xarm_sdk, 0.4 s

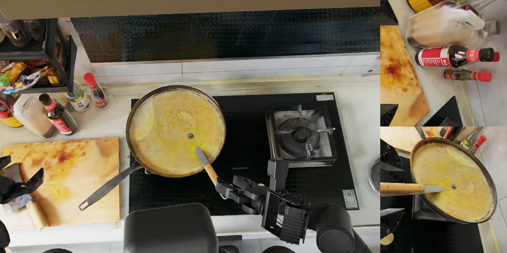R 265 -161 226, 55 50 -67, 18 -86 -49, 59. L 370 429 168, 75 -32 -58, -39 -92 1, 108. Camera 36 -35 1211, 38 -3 -93, -5 -100 1
right.set_servo_cartesian([265.1, -160.7, 225.6, -144.2, -34.0, -10.1])
right.set_gripper_position(463)
left.set_servo_cartesian([369.5, 429.4, 168.3, 179.1, -54.7, -22.2])
left.set_gripper_position(850)

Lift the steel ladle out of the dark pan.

right.set_servo_cartesian([254.0, -137.4, 193.0, -143.4, -32.8, -10.3])
right.set_gripper_position(44)
